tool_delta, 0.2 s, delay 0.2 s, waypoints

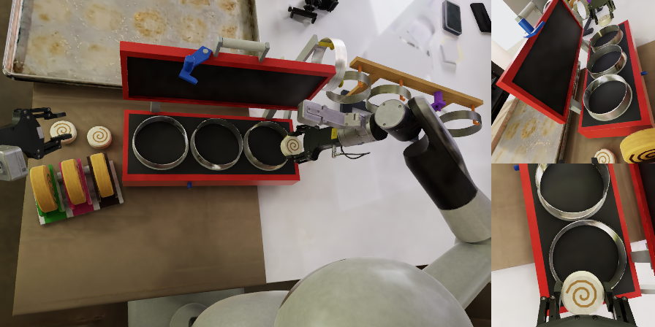R 340 706 308, -46 89 10, 10 -5 99, 54. L -167 653 267, 68 47 57, 26 57 -78, 34. Camera 864, 28 91 32, 96 -29 0

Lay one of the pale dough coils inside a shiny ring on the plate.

R535513519506497502495 L500499500500500500499
